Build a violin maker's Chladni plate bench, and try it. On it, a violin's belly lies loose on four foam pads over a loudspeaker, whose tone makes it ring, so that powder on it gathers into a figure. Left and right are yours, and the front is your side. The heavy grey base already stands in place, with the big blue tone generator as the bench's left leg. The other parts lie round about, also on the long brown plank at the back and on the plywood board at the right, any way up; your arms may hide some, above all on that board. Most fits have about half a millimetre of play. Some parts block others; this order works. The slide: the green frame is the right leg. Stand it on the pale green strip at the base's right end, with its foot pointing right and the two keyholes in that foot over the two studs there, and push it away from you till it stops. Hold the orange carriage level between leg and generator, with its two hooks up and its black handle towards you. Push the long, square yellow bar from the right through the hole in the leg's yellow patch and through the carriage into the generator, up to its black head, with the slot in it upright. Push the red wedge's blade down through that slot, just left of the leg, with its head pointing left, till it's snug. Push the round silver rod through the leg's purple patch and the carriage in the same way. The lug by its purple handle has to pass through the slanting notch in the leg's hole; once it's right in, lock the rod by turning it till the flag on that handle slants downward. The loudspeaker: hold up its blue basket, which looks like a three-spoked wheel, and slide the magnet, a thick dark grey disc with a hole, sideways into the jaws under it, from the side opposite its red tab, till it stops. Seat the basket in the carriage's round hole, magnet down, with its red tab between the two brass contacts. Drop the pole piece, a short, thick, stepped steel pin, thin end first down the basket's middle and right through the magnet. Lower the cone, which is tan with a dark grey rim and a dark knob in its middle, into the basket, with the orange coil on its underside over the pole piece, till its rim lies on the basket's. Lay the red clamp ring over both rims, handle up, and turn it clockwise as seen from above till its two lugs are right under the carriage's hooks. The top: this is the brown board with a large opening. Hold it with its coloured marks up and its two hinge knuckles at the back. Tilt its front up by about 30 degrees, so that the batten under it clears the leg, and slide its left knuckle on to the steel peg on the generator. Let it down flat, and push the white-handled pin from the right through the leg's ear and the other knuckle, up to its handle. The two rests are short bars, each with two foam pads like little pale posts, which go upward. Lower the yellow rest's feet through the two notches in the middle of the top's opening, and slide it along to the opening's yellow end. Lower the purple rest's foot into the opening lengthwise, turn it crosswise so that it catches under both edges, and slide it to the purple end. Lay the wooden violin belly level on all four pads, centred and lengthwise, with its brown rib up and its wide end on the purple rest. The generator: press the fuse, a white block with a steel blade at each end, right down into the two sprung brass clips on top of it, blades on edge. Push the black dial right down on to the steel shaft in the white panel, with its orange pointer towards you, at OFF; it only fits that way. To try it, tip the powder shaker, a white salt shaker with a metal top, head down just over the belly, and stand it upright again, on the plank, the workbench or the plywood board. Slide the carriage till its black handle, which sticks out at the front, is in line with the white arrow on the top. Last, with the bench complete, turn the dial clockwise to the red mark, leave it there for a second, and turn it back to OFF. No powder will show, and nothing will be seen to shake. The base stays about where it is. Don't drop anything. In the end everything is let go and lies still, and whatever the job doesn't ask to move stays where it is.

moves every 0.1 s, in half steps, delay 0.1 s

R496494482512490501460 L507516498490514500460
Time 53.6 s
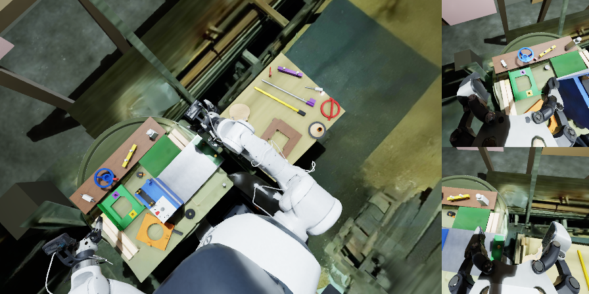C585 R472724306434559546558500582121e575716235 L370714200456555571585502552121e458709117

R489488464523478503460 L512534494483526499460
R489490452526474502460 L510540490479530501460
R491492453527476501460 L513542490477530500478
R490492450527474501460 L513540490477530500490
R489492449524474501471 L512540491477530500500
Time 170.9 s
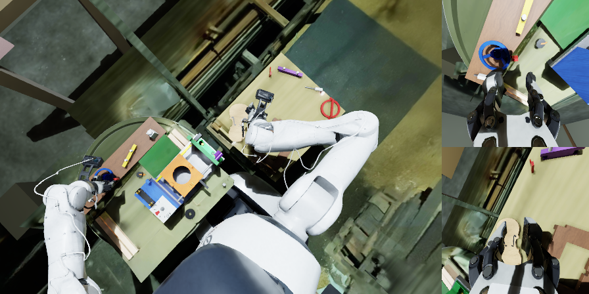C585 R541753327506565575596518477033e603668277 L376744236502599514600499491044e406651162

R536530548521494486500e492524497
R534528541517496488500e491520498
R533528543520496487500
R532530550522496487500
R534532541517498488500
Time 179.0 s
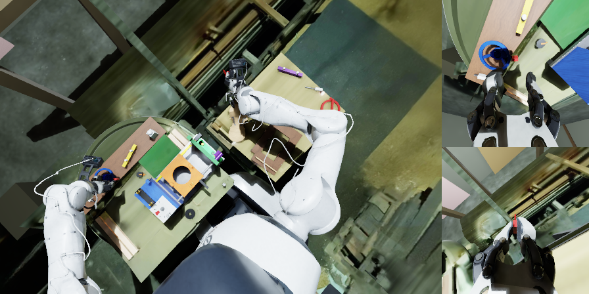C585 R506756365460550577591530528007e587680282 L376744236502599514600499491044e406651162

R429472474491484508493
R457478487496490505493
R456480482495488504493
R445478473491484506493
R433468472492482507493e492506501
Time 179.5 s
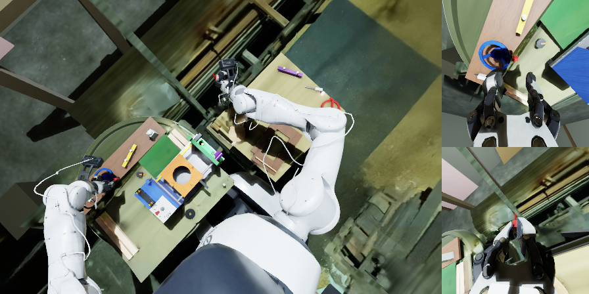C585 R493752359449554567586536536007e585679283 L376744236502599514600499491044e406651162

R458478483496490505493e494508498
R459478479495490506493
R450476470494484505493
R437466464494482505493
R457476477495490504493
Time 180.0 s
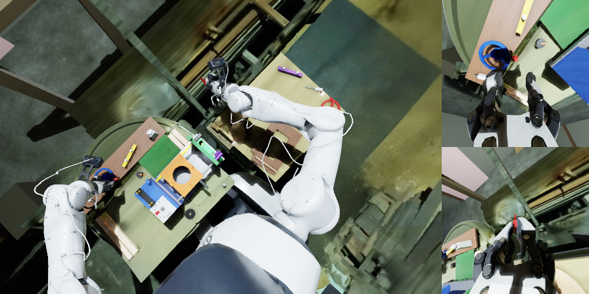C585 R479745352438556555578542546007e583680284 L376744236502599514600499491044e406651162

R459476474496488505493
R451474465495484504493
R441466458494480505493
R459474474496486505493
R463476472498488503493
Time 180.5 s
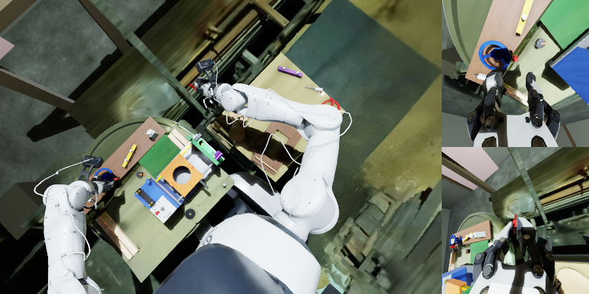C585 R468739344430556544571547553007e580679286 L376744236502599514600499491044e406651162

R455474460494482501493
R444466452495478504493
R463472472498488503493e488510499
R467476467496488502493e488510499
R460472457496482502493
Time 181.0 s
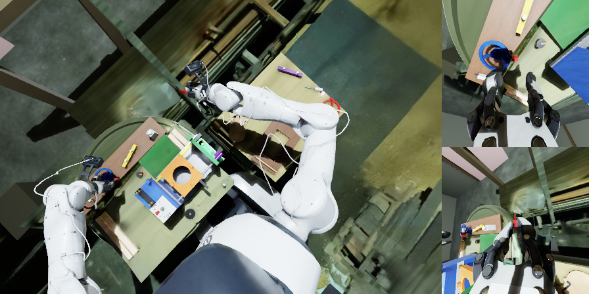C585 R459734335425558532563549560007e577679287 L376744236502599514600499491044e406651162

R452464448498478503493
R467474467498486503493
R469476464497486500493
R465474453497480500493
R458466446498478503493
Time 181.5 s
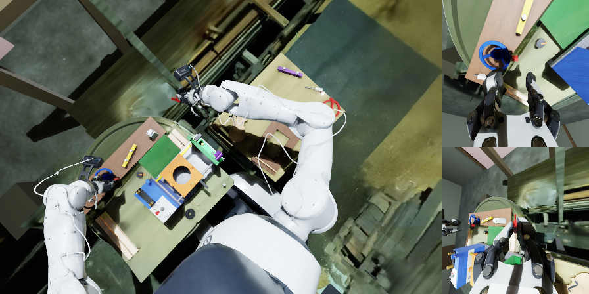C585 R450727324420558517552552568007e574679288 L376744236502599514600499491044e406651162

R472476464499486502493
R479480469500486500493
R481484468500486500493
R480482470500488500493
R484486475500490500493
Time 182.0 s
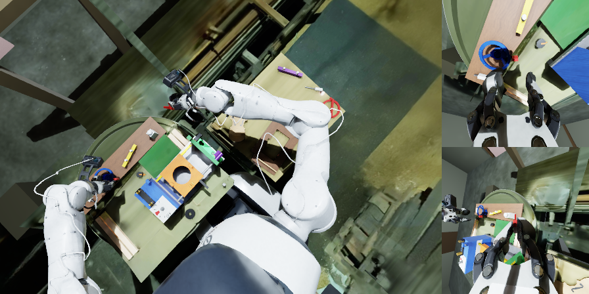C585 R445723316419558507544552573007e571679289 L376744236502599514600499491044e406651162

R486488479500492500493e490510497
R491492483500494500493e492510497
R489490484499496502493
R492492487499494502493
R490492487
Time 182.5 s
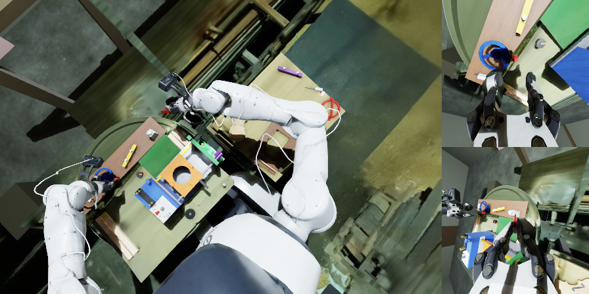C585 R443721312419559502540552575007e569680289 L376744236502599514600499491044e406651162

R490492490500496500493
R493494492
R495496496
hold
hold
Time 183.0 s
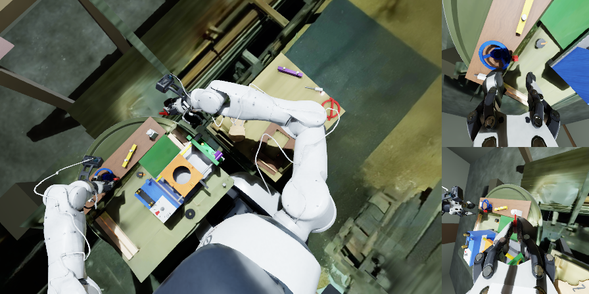C585 R442720310419559500538552576007e568680289 L376744236502599514600499491044e406651162

hold
R489488472500488500493
R480478444500476497493
R476474436500474497493
R478474436502474497493
R482478434504470495493
R485480443502474497493
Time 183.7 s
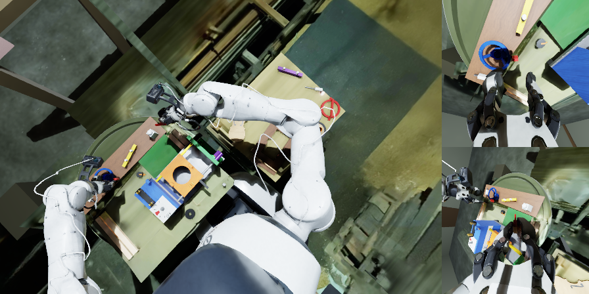C585 R437715294424562482521551584007e562679291 L376744236502599514600499491044e406651162

R490484444504476495493
R496488436505470494493
R494488448505476496493
R498492450506476495493e474504498
R504496438509468492493e467504497
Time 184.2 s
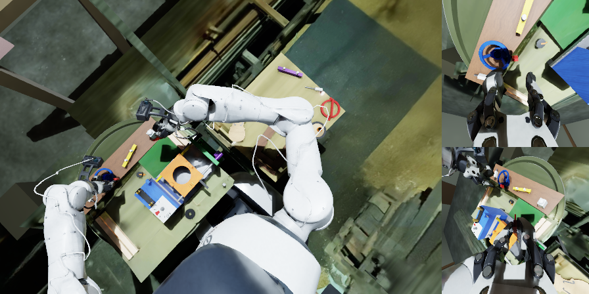C585 R436713282432567469506547588007e556678292 L376744236502599514600499491044e406651162

R504496432510466490493
R510502440513466490493
R515508444514466488493
R518512451515466487493
R520514457515468487493
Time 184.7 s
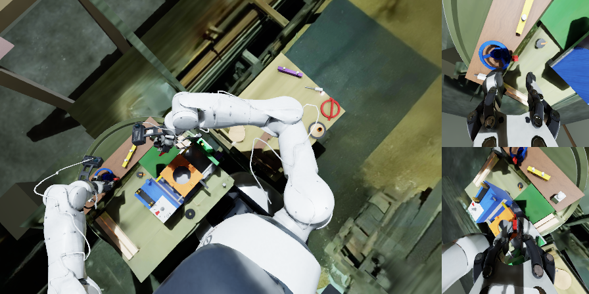C585 R440714266451577459483538591007e548676292 L376744236502599514600499491044e406651162

R521520466517470488493
R525524474518470486493
R527524478519470485493e471462508
R527526488522472484493e472454511
R527526498524472485493
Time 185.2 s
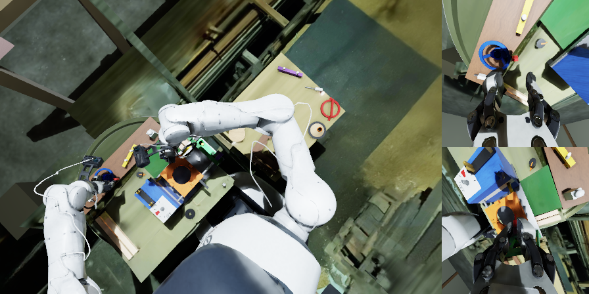C585 R447721258476590463460526588007e539671292 L376744236502599514600499491044e406651162

R526526502524472485493
R525526507525474484493
R523526513525476484493e468456503
R523524515525476484493e468448503
R524520528529478485493
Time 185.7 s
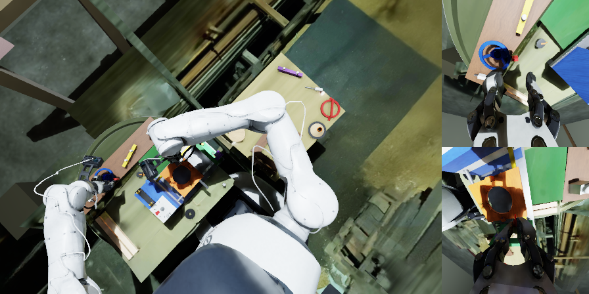C585 R454727260497598481442514580007e531663292 L376744236502599514600499491044e406651162

R523520530529478485493
R518516529525480484493
R514510528522484487493e468450493
R509504527520488490493
R505502516511494496493
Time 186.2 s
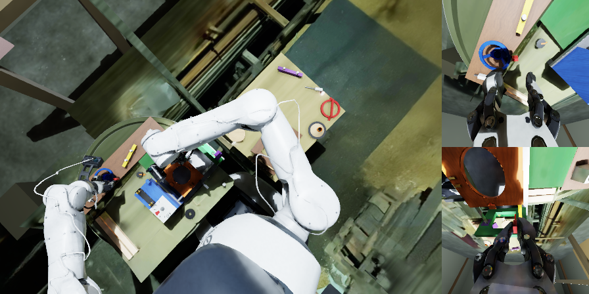C585 R459731267511599503431505572007e524654291 L376744236502599514600499491044e406651162

R503502512508496496493
R505502514509494494493e482460494
R505502514509492494493e479452491
R503498520512494494493
R504500518511494496493
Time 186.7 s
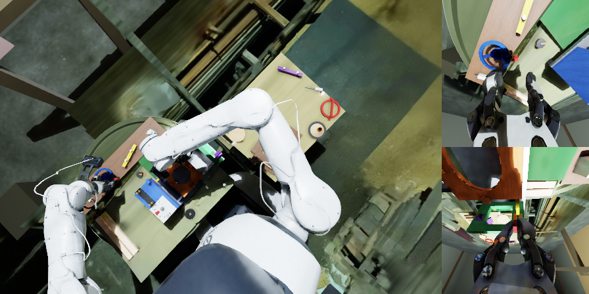C585 R460732270514598511428503569007e521648290 L376744236502599514600499491044e406651162

R505502514509494494493
R504502508505496496493e481460488
Re486462489
R498494509
hold
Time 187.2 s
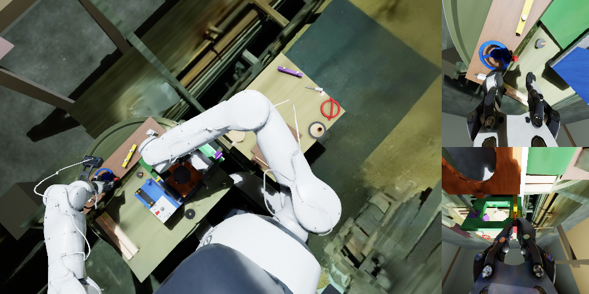C585 R461732272517597516426502567007e518642288 L376744236502599514600499491044e406651162

hold
hold
R502506501501500498505
R503512502
R503514502
R503514500e487470488
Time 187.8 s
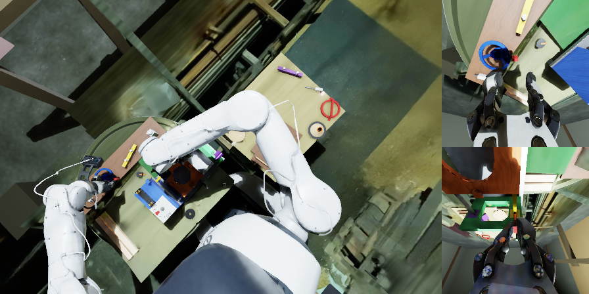C585 R461733273517597517425501567008e517641287 L376744236502599514600499491044e406651162

R501512498e482460484
R498506509
R501510506
R499508502
R500504500e493486492
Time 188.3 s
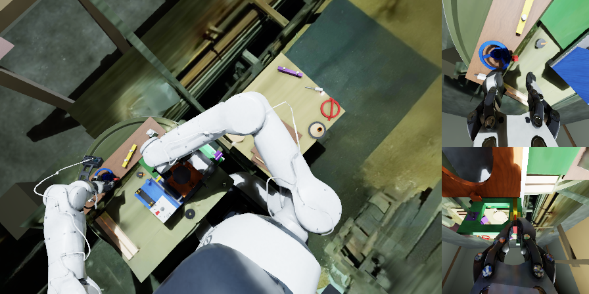C585 R461735273517597517426501567008e515638285 L376744236502599514600499491044e406651162

Re495486494
hold
hold
hold
R500510500
R502520501
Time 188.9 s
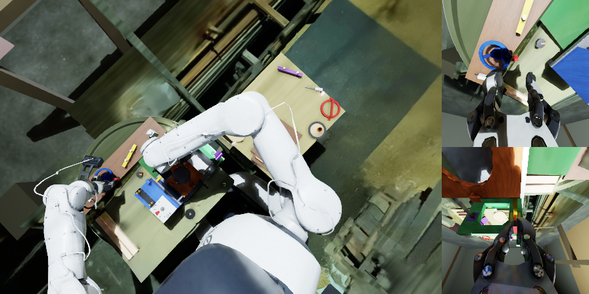C585 R461736273517597517426501567008e514636284 L376744236502599514600499491044e406651162

R500522503
R498520503e487494490
R498514503e487486488
R496508505
R495510504
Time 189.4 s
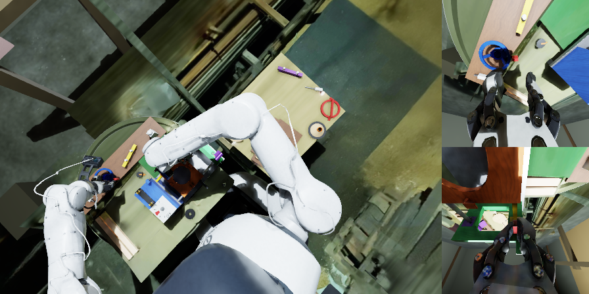C585 R461740273518597517425502567008e512636283 L376744236502599514600499491044e406651162

R495508504
R498510503
R499514502
R499514502
R500512500e494496495
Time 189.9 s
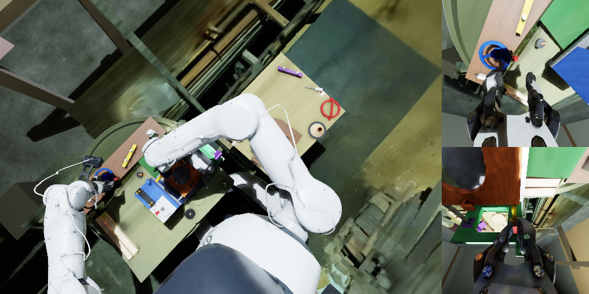C585 R461741273517597517425502567008e512637283 L376744236502599514600499491044e406651162

R500512500e494496495
R500510503
R502508501
R500508500
R500508500
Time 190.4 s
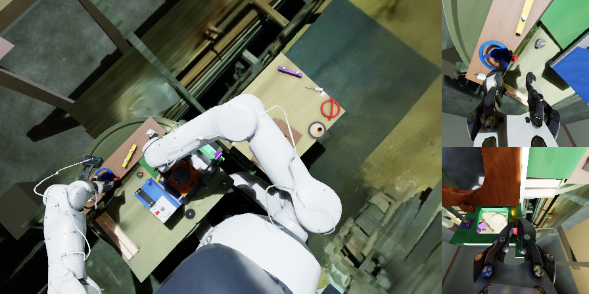C585 R461741273517597517425502566008e511636282 L376744236502599514600499491044e406651162

R502508501
R502508501
R500508500
R500508500
R502508501
R502508501
R502508501
R500504500
R500502500
R500502500500500500516
R500502500500500500516
R500502500500500500511
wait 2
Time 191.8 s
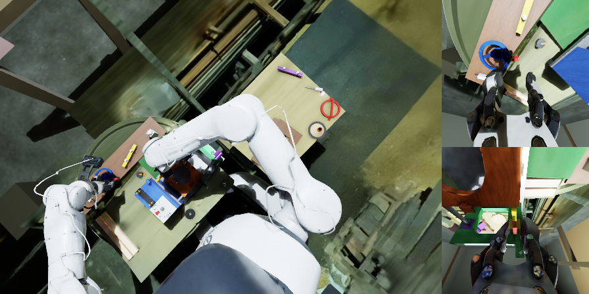C585 R461742273517597517425502566023e511636282 L376744236502599514600499491044e406651162

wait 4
R494470495
R488440489
R487424475499500502540
R493428462498500503540
R510458447495500506540
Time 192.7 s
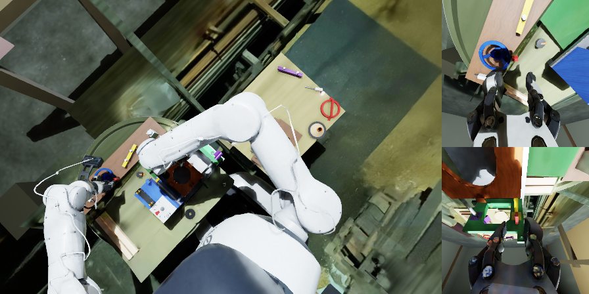C585 R459730269518597516426502567054e512630281 L376744236502599514600499491044e406651162

R524486438493500510523e514468501
R532500431491500508511e513476500
R523498460
R521500459495500504500
R522500441492502507500
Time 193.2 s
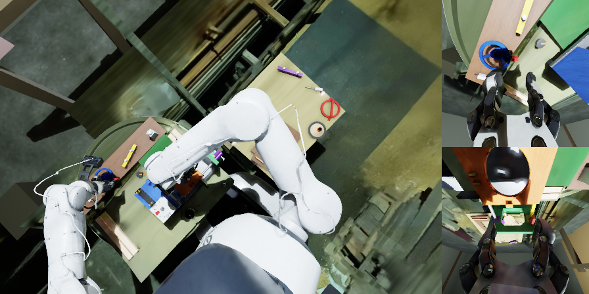C585 R465729256512599511427501568077e514625281 L376744236502599514600499491044e406651162

R529502429491500508500
R520500455494498505500
R520502455494500505500
R519504442491502508500
R527508428490500507500e504522511
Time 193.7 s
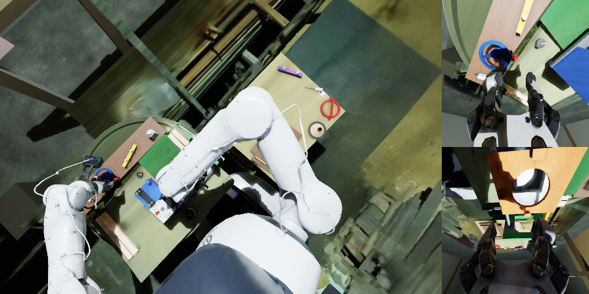C585 R470730243506600505428500569077e515625282 L376744236502599514600499491044e406651162

R521506453494500505500e503520510
R518510451491500506500
R516514439490502510500
R523518427488500509500
R518512451492498504500
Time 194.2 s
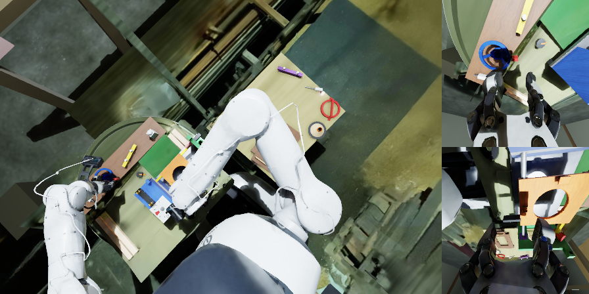C585 R474733229498600498430500571077e515630283 L376744236502599514600499491044e406651162

R508518453491500506500e493532502
R502526441489502512500e489546502
R510532427484502511500
R509520452491500506500
R500528460491500506500
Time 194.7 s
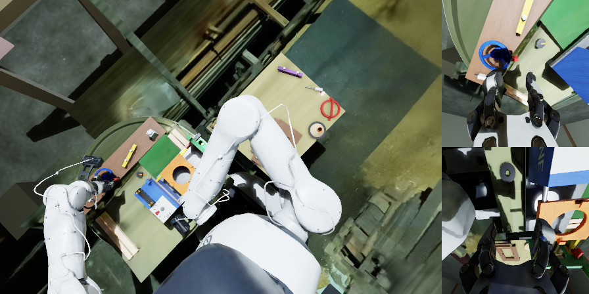C585 R475740214490599488431501572077e511640283 L376744236502599514600499491044e406651162

R488542453487502510500
R490548450487504510500
R495534466490502507500
R494528475492500504500
R487528480494502505500
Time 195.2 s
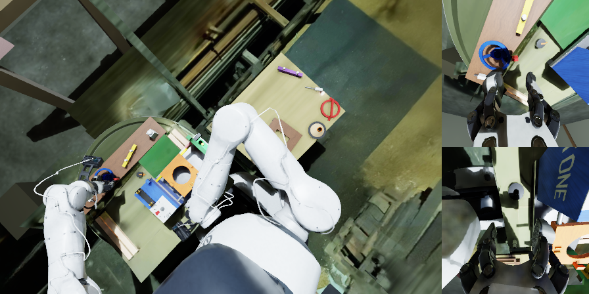C585 R472748205481596479432502573077e509649281 L376744236502599514600499491044e406651162

R487528480494502505500e500538497
R492524484495502504500e503534500
R494518488495502504500
R494512491
R496512495498502503500
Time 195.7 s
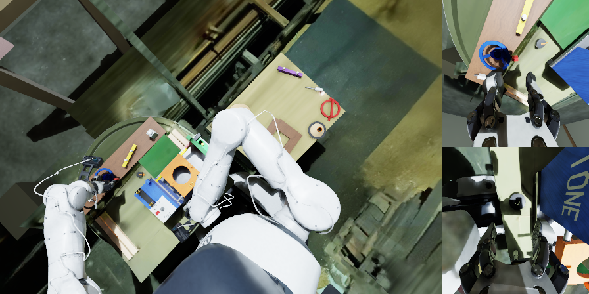C585 R469754201476594476433502574077e508656280 L376744236502599514600499491044e406651162

R493510492
R498512493497500500500
R496510492496500502500
R496508495
R498504499
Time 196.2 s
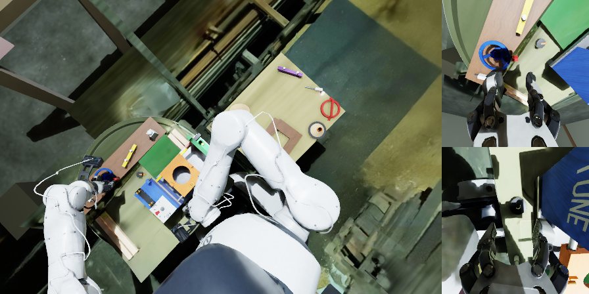C585 R468756199474593473433503574077e508658279 L376744236502599514600499491044e406651162

hold
hold
hold
L502526504502500501484
L502548507503498502484
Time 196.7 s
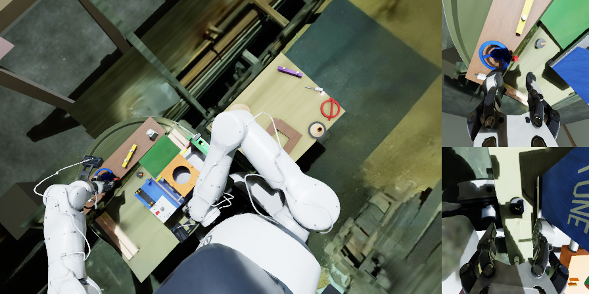C585 R468756199474593473433503574077e508659279 L375744236502599515600500491041e406651162

L505556504502498501490
L503534502
L502528501
L502528504
L503528502
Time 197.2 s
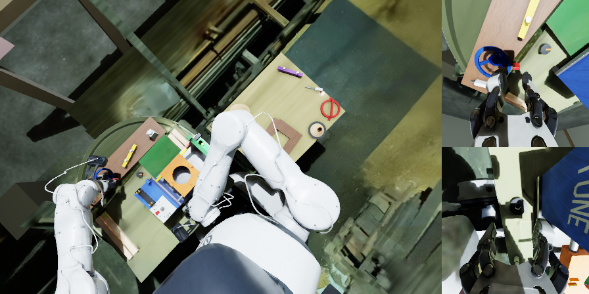C585 R468756199474593473433503574077e508659279 L375754237500599516600501492028e408656164

L503522502
L502520501
L502514501
L502514501
L503514502
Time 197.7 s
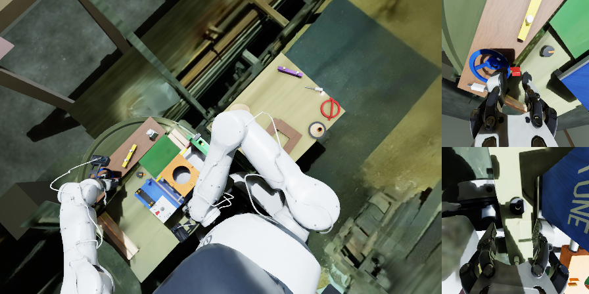C585 R468756199474593473433503574077e508659279 L375758238500599516600501493028e410660167

L503518502
L503514502
L503508500500500500473
L501502498500500500473
L500502500500500500485
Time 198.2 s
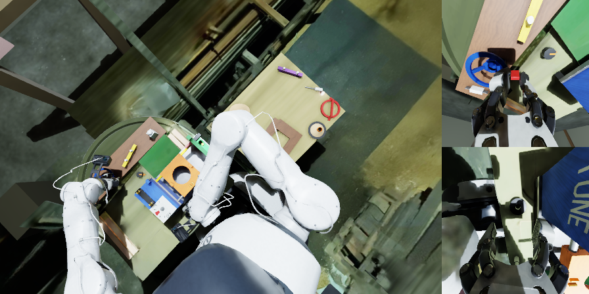C585 R468756199474593473433503574077e508659279 L376761238500599516600501492017e411661168

L500502500500500500484
L500502500500500500484
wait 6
R494526491 L503480500
R489548484 L503464500
R496540489 L497466500
